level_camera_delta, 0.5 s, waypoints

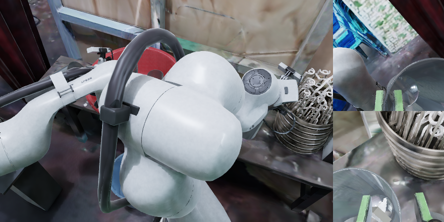R 378 747 573, 46 79 40, 66 0 -75, 42. L -325 620 586, -90 18 40, 42 59 69, 8. Camera 982, 0 81 59, 100 0 0

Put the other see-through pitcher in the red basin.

R503513501500500499460 L571469589517511444492
